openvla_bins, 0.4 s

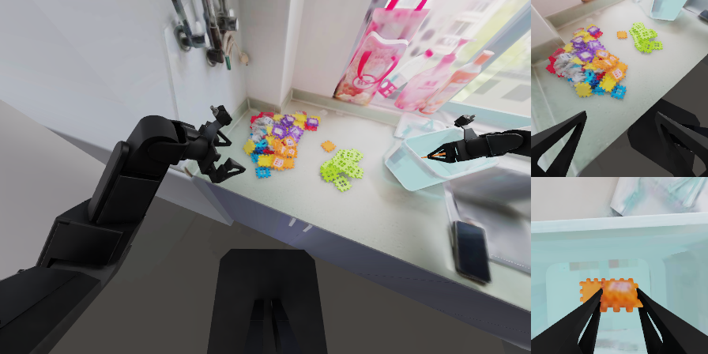R 633 -81 548, -10 9 99, 97 -20 12, 47. L -85 -57 401, 63 7 77, 46 77 -44, 99. Base. Camera 482, 1 -51 -86

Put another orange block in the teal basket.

128 136 133 124 128 126 166 128 128 128 128 128 128 252 128 128 128
